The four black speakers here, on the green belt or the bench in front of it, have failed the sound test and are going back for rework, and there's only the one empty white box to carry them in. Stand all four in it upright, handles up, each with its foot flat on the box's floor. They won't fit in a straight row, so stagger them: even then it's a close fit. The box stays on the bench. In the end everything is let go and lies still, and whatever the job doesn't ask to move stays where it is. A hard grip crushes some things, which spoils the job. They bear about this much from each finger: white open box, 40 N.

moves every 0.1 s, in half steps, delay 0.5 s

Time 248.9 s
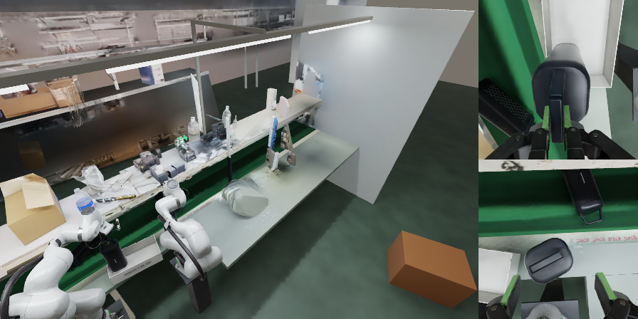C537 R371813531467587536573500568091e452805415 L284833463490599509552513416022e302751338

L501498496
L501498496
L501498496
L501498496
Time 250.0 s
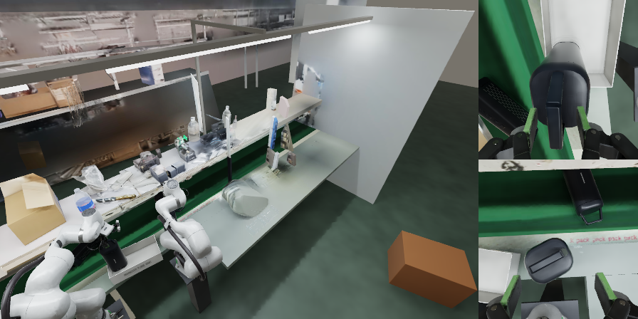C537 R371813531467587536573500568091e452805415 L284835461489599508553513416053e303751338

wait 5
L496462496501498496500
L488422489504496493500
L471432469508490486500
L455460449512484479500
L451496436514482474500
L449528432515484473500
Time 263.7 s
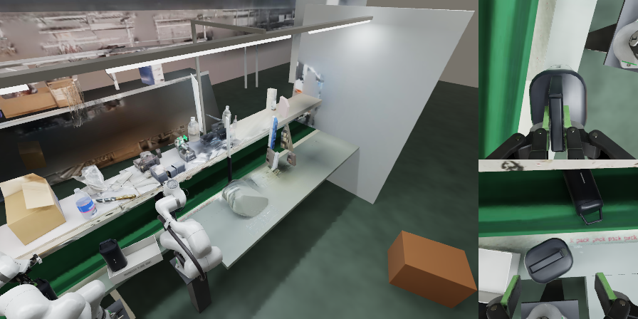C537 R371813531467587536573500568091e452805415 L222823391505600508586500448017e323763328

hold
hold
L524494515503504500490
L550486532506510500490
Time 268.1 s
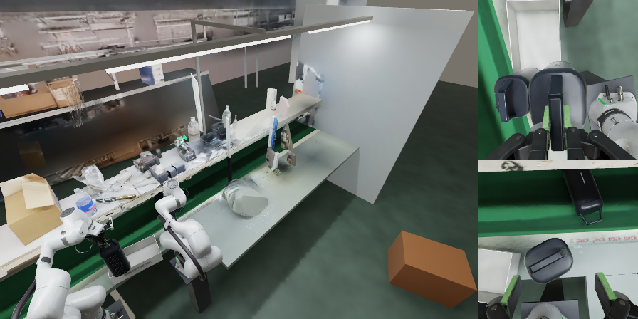C537 R371813531467587536573500568091e452805415 L305806442516598512555501416017e317766320

L514492563506496494490
L508492558506496494490
L505492552506496494490
L504492548506494494490
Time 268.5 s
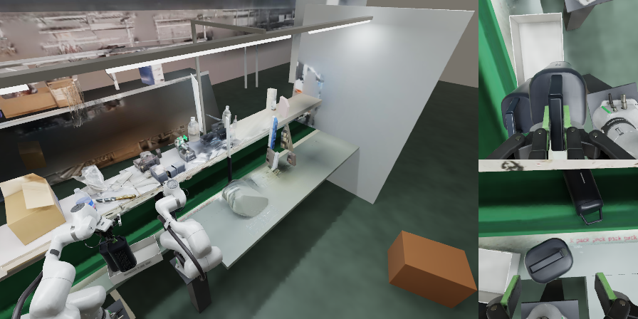C537 R371813531467587536573500568091e452805415 L313807450515598512553502415017e315761325

L501494545507494496490
L499494544507494496490
L497494544507494496490
L494494538506494494490
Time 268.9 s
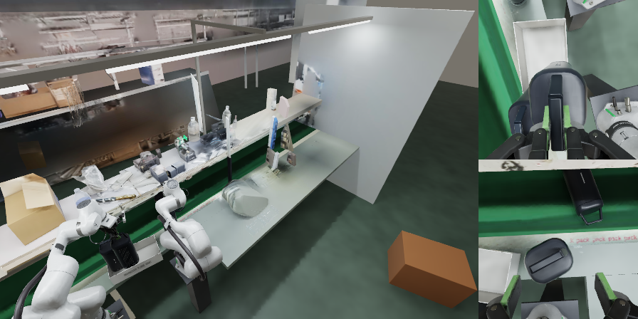C537 R371813531467587536573500568091e452805415 L316807455514598511551503414017e315758329

L489494534506494494490
L488494530506492494490
L486494529506492494490
L486494526507492496490
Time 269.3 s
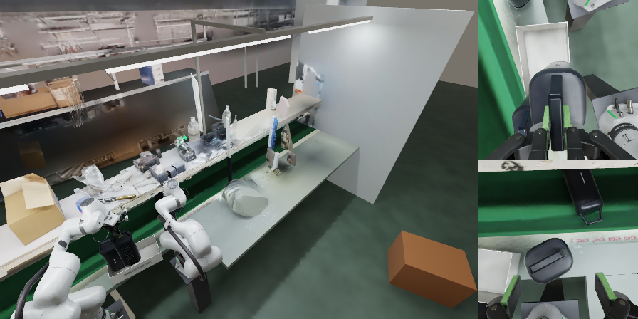C537 R371813531467587536573500568091e452805415 L318807458513598511550503414017e314756332

L486494526507492496490
L486494523504494496490
L489496514504496496490
L493496507
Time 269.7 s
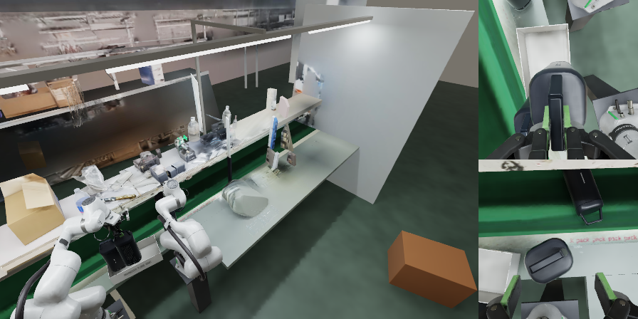C537 R371813531467587536573500568091e452805415 L318807459514598511550503414017e314756333

L497496503
hold
hold
hold
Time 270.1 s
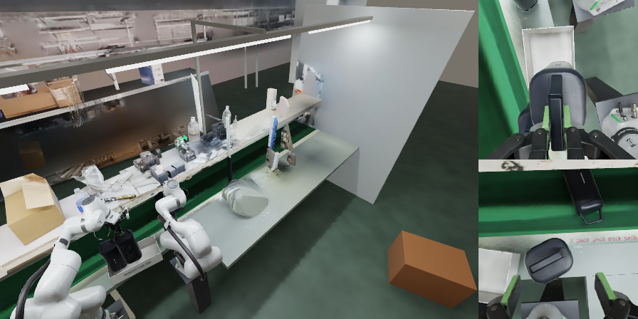C537 R371813531467587536573500568091e452805415 L317806462514598514552505415017e314755334

hold
hold
hold
hold
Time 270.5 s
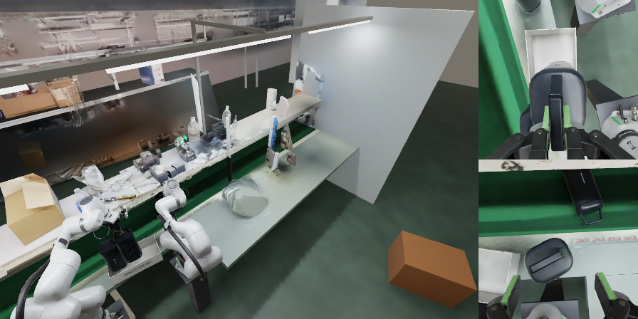C537 R371813531467587536573500568091e452805415 L317806463515598514554504416017e314755334

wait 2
L496514496499500501490
L490528493
L487548490497500503490
L486564489
L483576483497498506490
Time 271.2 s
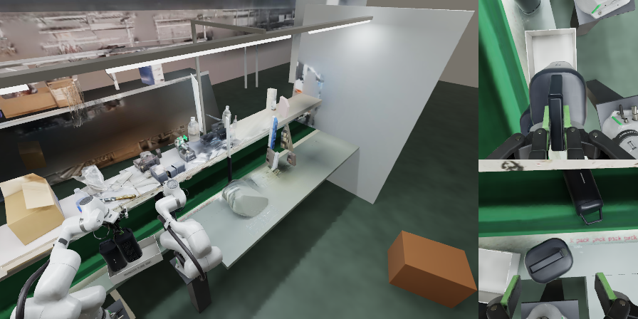C537 R371813531467587536573500568091e452805415 L317806463515598515553504415017e314755334

L483582478
L482586472
L482584469499500504490
L490564473
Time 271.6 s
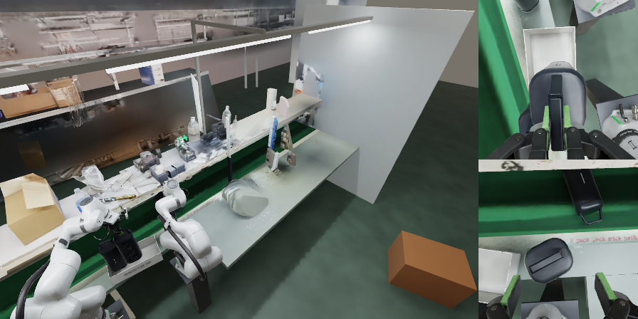C537 R371813531467587536573500568091e452805415 L316809462515598514553504415017e314755334

L492558476499500504490
L493552479
L493550482
L494542483499502504490
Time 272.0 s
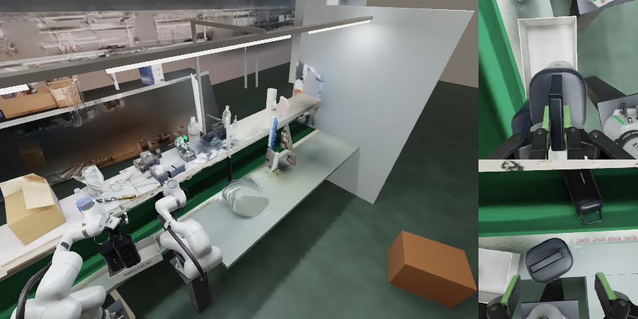C537 R371813531467587536573500568091e452805415 L313819461514598512553503415017e314756333

L494540486
L494536486
L494538486497500506490
L493538485496500504490
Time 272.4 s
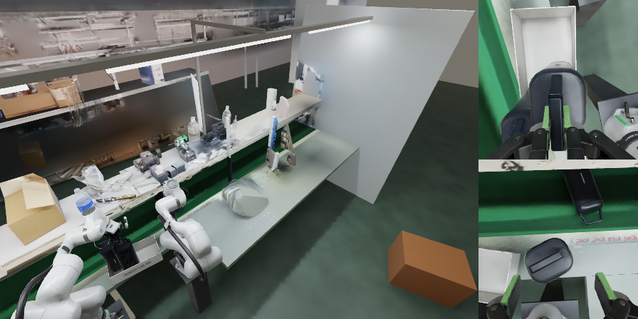C537 R371813531467587536573500568091e452805415 L311827458513599510554502416017e314757332

L494534486
L494536486496500504490
L495538485494500506490
L495538485494500506490
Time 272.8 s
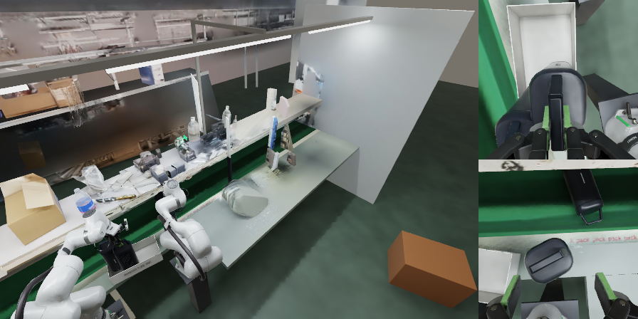C537 R371813531467587536573500568091e452805415 L311830457513599510553502415017e314757331

L495534485494500503490
L494530486494500503490
L494528486496500504490
L496526487
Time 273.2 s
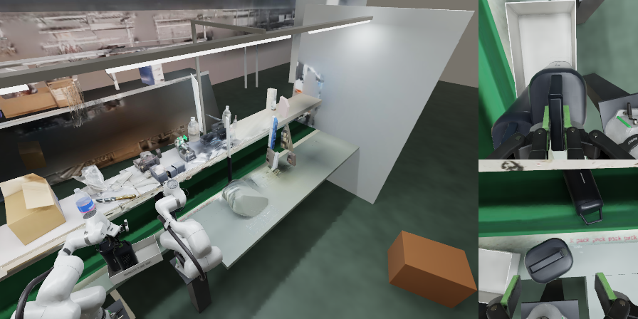C537 R371813531467587536573500568091e452805415 L310832457513599510553502416017e314757331

L496524487
L496524487
L494522489496500504528
L496516490497500503528
